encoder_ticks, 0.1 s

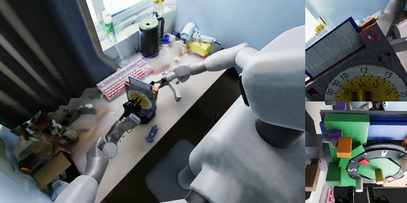R joints 60 38 -107 -58 -47 -35 -58, 468 -47 105, 21 98 2, 0 -2 100, 21. L joints -72 52 118 -93 -27 -43 10, 419 32 163, 32 -95 -2, -80 -26 -54, 11. Camera 91 256 798, 37 -36 -85, -69 -72 0
2733,2482,830,1391,1515,1653,1387,21,1229,2642,3395,990,1744,1559,2163,11

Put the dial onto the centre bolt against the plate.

2733,2482,830,1391,1515,1653,1387,21,1243,2647,3378,988,1890,1585,2246,0
